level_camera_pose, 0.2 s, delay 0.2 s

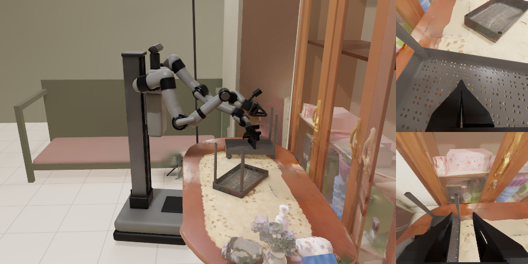R 360 557 1820, 90 43 1, 1 0 -100, 40. L 334 792 1897, 13 65 -75, -99 1 -16, 0. Base. Camera 842, 0 34 94, 100 0 0
R590639705590543501501500400040 L583698724513565425401501484000 B500500500

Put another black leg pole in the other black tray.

R598647710590544499499499400040 L583701726512567427402499483000
